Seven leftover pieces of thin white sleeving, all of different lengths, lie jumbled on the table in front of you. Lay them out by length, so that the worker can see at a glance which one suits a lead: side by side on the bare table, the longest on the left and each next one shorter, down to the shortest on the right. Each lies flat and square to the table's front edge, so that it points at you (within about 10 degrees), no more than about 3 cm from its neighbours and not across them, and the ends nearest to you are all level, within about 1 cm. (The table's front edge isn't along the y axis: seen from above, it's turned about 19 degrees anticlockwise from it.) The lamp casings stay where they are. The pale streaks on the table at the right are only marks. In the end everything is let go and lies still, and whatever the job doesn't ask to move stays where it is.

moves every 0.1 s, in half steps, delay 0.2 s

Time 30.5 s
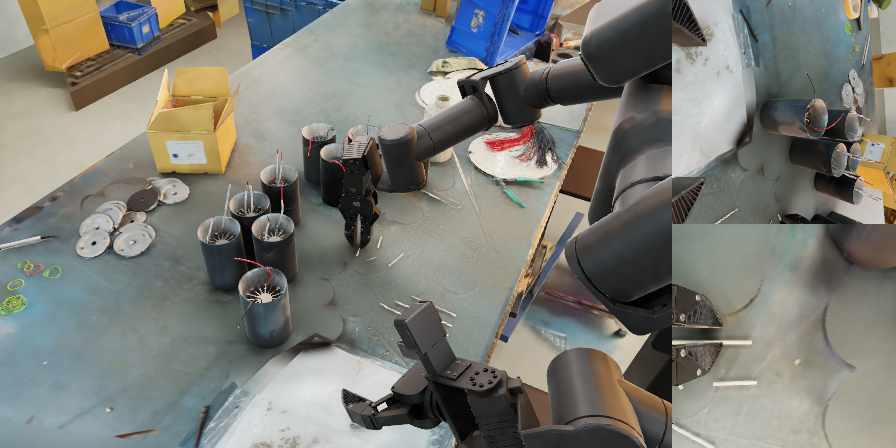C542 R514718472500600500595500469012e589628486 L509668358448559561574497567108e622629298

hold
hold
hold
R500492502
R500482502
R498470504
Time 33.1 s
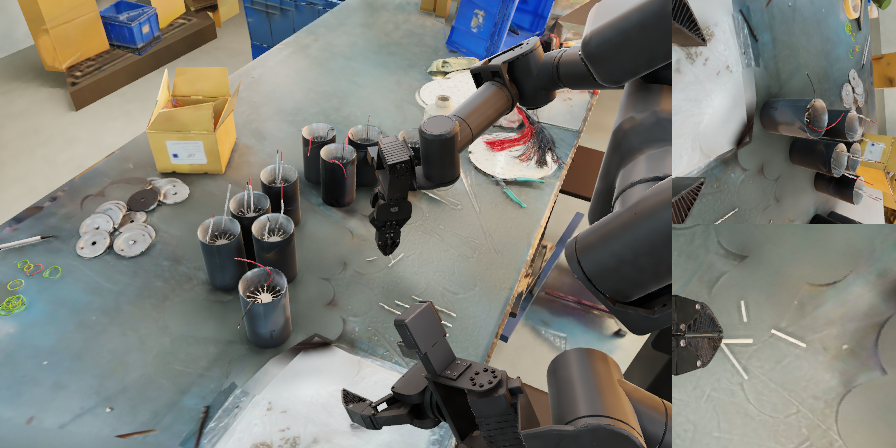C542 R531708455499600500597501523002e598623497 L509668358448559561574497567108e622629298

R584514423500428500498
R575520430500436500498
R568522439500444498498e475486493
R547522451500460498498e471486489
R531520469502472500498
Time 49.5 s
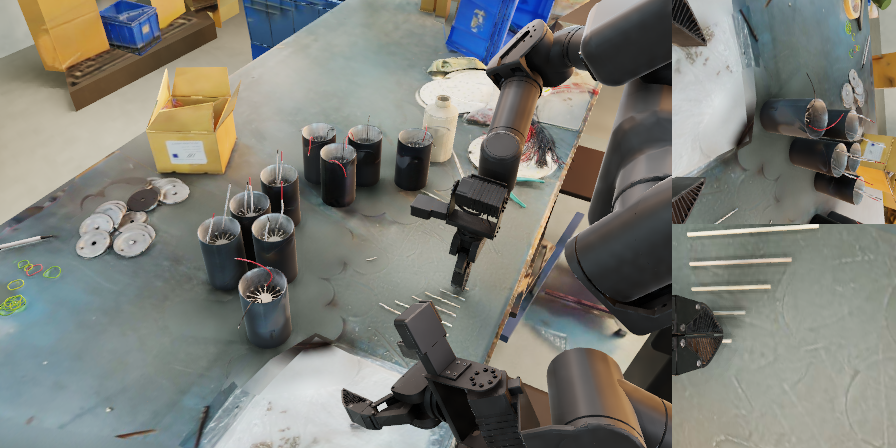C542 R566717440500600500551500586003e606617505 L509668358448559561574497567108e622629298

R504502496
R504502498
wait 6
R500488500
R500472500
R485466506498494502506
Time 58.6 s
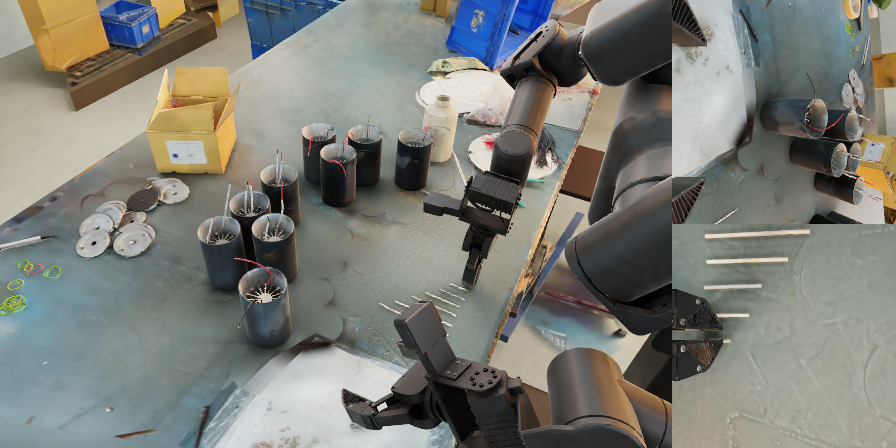C542 R573717443499600500550501587009e615618507 L509668358448559561574497567108e622629298

R502502498
R502502498
R502502498
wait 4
R500488500
R500476500
R498454500498500500530
R496440500500500500530
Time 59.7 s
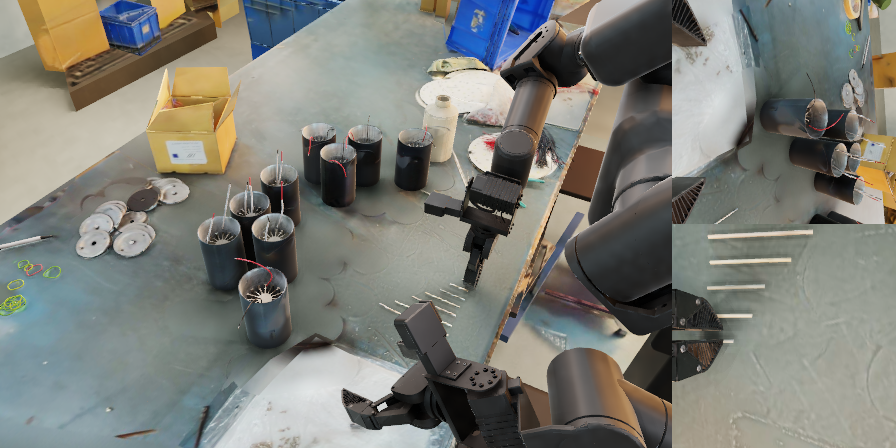C542 R573716442500600500550500587009e615617507 L509668358448559561574497567108e622629298

R492422499500500502522
R489412493498500502508
R485414492e479450512
R483418490e471446507
R485436492
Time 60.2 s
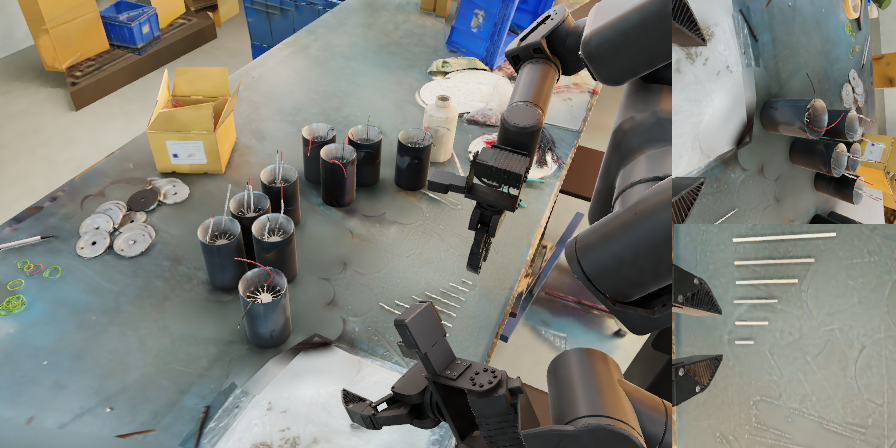C542 R573700441501600499550501586038e616611510 L509668358448559561574497567108e622629298

R487452491
R493476495
R496490498e490484501
Re492486501
hold
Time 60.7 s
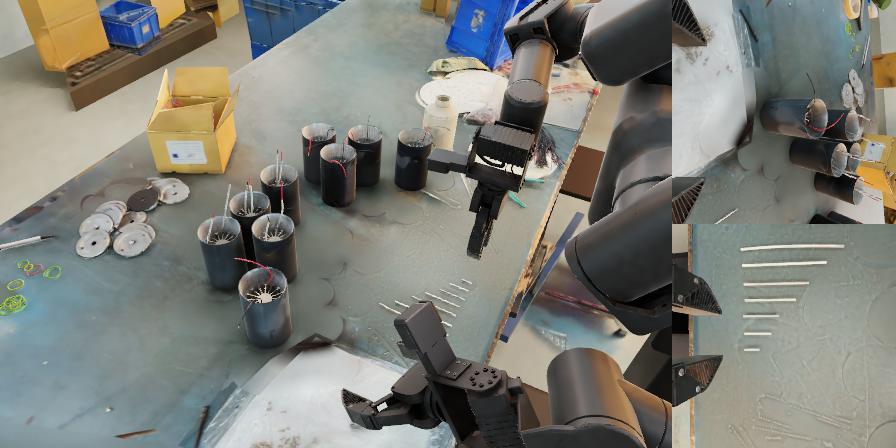C542 R571688439500600499550501586038e612604511 L509668358448559561574497567108e622629298

hold
hold
hold
hold
hold
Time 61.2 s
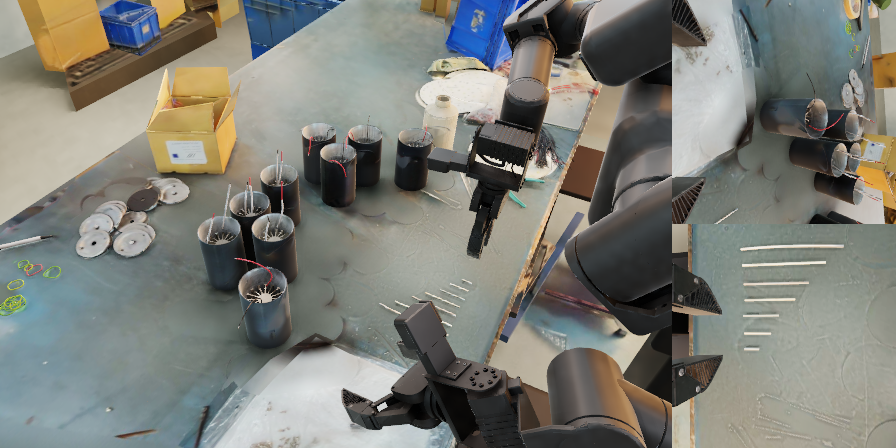C542 R571688439500600499550501587038e611603511 L509668358448559561574497567108e622629298

hold
hold
hold
hold
hold
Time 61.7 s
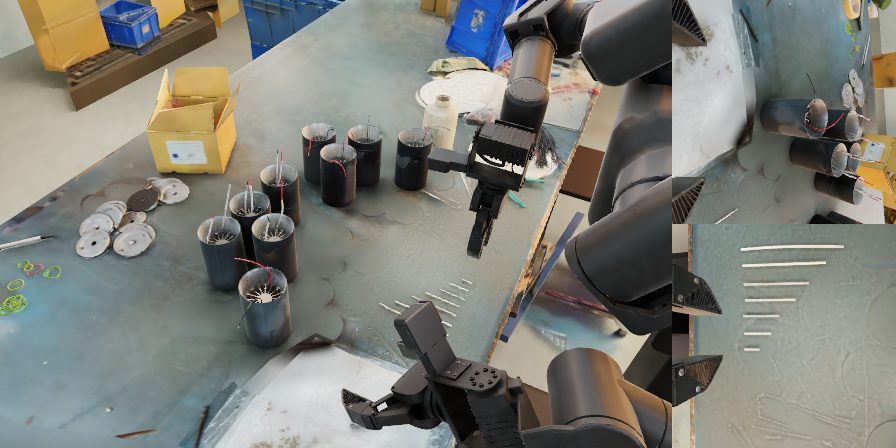C542 R571688439500600499550501587038e611603511 L509668358448559561574497567108e622629298

hold
hold
hold
hold
hold
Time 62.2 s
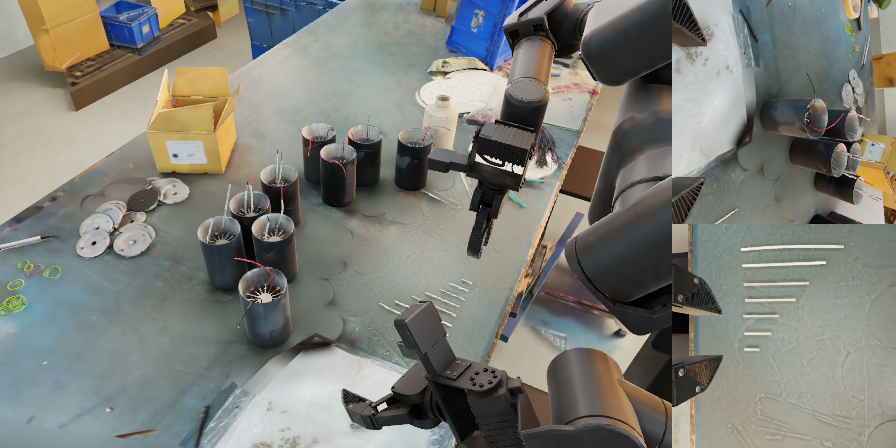C542 R571688439500600499550501587038e611603511 L509668358448559561574497567108e622629298

done
